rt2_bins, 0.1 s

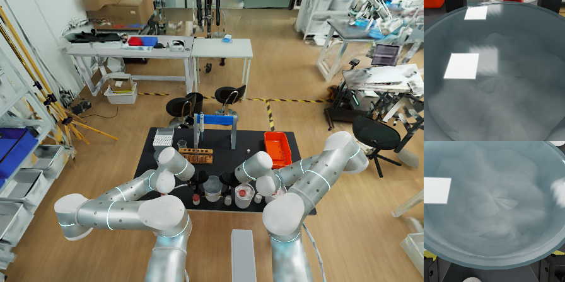R 551 19 113, 1 54 -84, 100 -1 1, 77. L 551 112 113, 1 -51 -86, -100 -1 -1, 79. Camera -98 51 1269, 67 2 -75, 4 -100 0

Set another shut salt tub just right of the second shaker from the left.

0 126 129 122 128 128 129 26 126 129 122 128 128 128 25
